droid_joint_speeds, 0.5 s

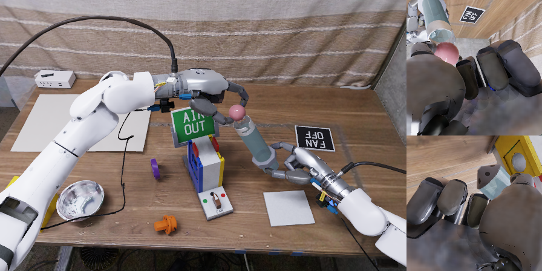R joints -57 -65 -29 -91 14 28 -9, 529 -206 140, 21 91 -36, -98 22 -1, 46, tips -17 -140 238, -16 -193 238, 4 -138 136, 28 -137 128, 36 -151 114. L joints 15 27 36 -91 21 -25 -36, 551 -92 316, -9 -53 -84, 77 -57 28, 38, tips -57 145 222, -56 194 223, -24 140 124, -1 144 121, 16 150 113. Camera 27 -1 824, 66 -2 -75, -1 -100 1

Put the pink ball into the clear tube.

[0.00, 0.00, 0.00, 0.00, 0.00, 0.00, 0.00, 1.00, 0.000, 0.000, 0.000, 0.000, 0.000, 0.000, 0.000, 0.000, 0.000, 0.000, 0.000, 0.000, 0.000, 0.000, 0.000, 0.02, -0.02, 0.02, 0.02, 0.05, -0.01, 0.04, 1.00, 0.000, 0.000, 0.000, 0.000, 0.000, 0.000, 0.000, 0.000, 0.000, 0.000, 0.000, 0.000, 0.000, 0.000, 0.000]
